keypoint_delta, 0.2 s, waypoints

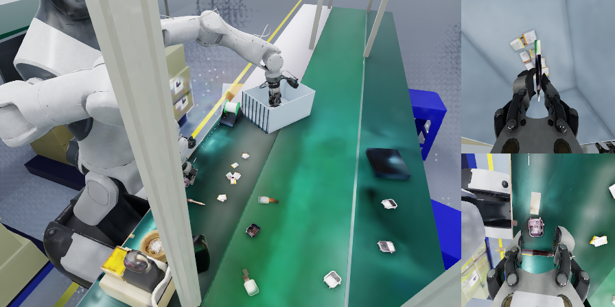R -172 757 699, 6 93 36, 97 3 -24, 60. L 233 733 1174, 18 98 1, 20 -3 -98, 10. Camera 803, 0 67 74, 100 0 0

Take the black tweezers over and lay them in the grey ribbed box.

R490504505497502497507500497 L501523504500500514504499495
